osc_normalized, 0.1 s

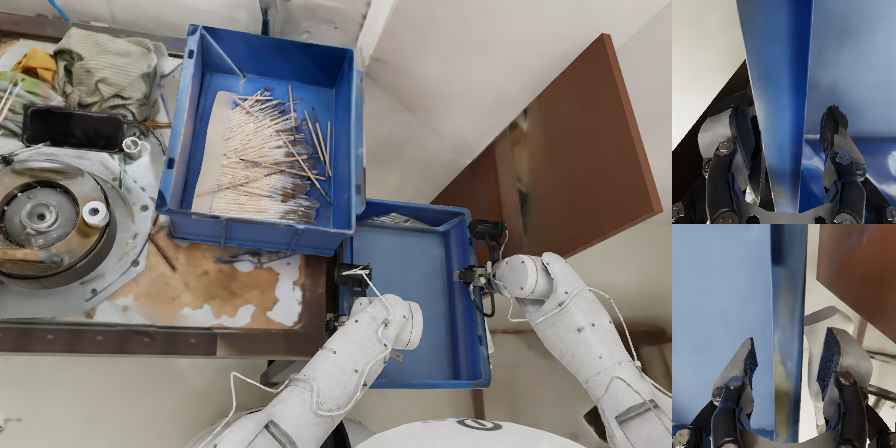R 444 -342 -115, 30 4 -95, 0 -100 -4, 53. L 314 -49 -120, 14 2 -99, -4 -100 -2, 53. Camera 132 208 850, 39 -22 -89, -1 -97 24

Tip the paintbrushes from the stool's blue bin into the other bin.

[0.003, -0.005, 0.017, 0.000, -0.004, 0.001, 0.11, 0.002, -0.002, 0.014, 0.000, -0.008, -0.005, 0.11]
